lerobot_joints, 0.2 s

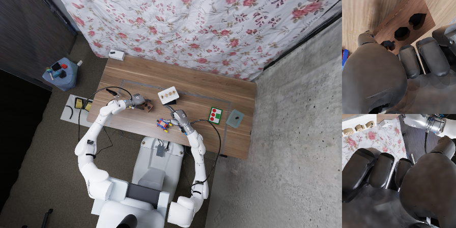R joints -56 -29 -11 -113 -10 18 23, 497 9 304, 1 91 -41, -93 -14 -33, 82, tips -37 -124 236, -36 -221 234, 0 -139 141, 17 -145 132, 34 -150 121. L joints 31 54 30 -87 34 -29 -29, 568 212 90, -3 -14 -99, 93 -36 2, 66, tips -49 132 236, -50 213 235, -8 139 139, 10 147 132, 30 150 125. Camera 310 -83 1305, 19 5 -98, 25 -97 0
{"right_j1.pos": -55.9, "right_j2.pos": -28.5, "right_j3.pos": -10.8, "right_j4.pos": -112.7, "right_j5.pos": -10.4, "right_j6.pos": 17.6, "right_j7.pos": 23.3, "right_grip.pos": 86, "right_thumb_x.pos": -37.0, "right_thumb_y.pos": -124.0, "right_thumb_z.pos": 236.0, "right_index_x.pos": -36.0, "right_index_y.pos": -220.7, "right_index_z.pos": 233.8, "right_middle_x.pos": -0.3, "right_middle_y.pos": -139.0, "right_middle_z.pos": 141.4, "right_ring_x.pos": 17.4, "right_ring_y.pos": -144.6, "right_ring_z.pos": 131.6, "right_little_x.pos": 34.0, "right_little_y.pos": -149.8, "right_little_z.pos": 121.2, "left_j1.pos": 31.4, "left_j2.pos": 53.5, "left_j3.pos": 29.9, "left_j4.pos": -87.4, "left_j5.pos": 34.4, "left_j6.pos": -28.9, "left_j7.pos": -29.3, "left_grip.pos": 68, "left_thumb_x.pos": -49.1, "left_thumb_y.pos": 132.1, "left_thumb_z.pos": 236.3, "left_index_x.pos": -50.0, "left_index_y.pos": 212.7, "left_index_z.pos": 234.8, "left_middle_x.pos": -8.4, "left_middle_y.pos": 139.1, "left_middle_z.pos": 139.4, "left_ring_x.pos": 9.9, "left_ring_y.pos": 146.7, "left_ring_z.pos": 132.5, "left_little_x.pos": 30.1, "left_little_y.pos": 149.7, "left_little_z.pos": 124.9}

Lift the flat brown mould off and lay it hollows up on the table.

{"right_j1.pos": -57.9, "right_j2.pos": -29.7, "right_j3.pos": -8.7, "right_j4.pos": -115.1, "right_j5.pos": -9.6, "right_j6.pos": 15.9, "right_j7.pos": 24.0, "right_grip.pos": 89, "right_thumb_x.pos": -37.0, "right_thumb_y.pos": -124.0, "right_thumb_z.pos": 236.0, "right_index_x.pos": -36.0, "right_index_y.pos": -220.7, "right_index_z.pos": 233.8, "right_middle_x.pos": -0.3, "right_middle_y.pos": -139.0, "right_middle_z.pos": 141.4, "right_ring_x.pos": 17.4, "right_ring_y.pos": -144.6, "right_ring_z.pos": 131.6, "right_little_x.pos": 34.0, "right_little_y.pos": -149.8, "right_little_z.pos": 121.2, "left_j1.pos": 27.8, "left_j2.pos": 50.5, "left_j3.pos": 34.2, "left_j4.pos": -85.1, "left_j5.pos": 41.3, "left_j6.pos": -27.9, "left_j7.pos": -30.4, "left_grip.pos": 23, "left_thumb_x.pos": -49.2, "left_thumb_y.pos": 132.0, "left_thumb_z.pos": 236.3, "left_index_x.pos": -50.1, "left_index_y.pos": 212.8, "left_index_z.pos": 234.8, "left_middle_x.pos": -8.4, "left_middle_y.pos": 139.1, "left_middle_z.pos": 139.4, "left_ring_x.pos": 9.9, "left_ring_y.pos": 146.7, "left_ring_z.pos": 132.5, "left_little_x.pos": 30.1, "left_little_y.pos": 149.7, "left_little_z.pos": 124.9}
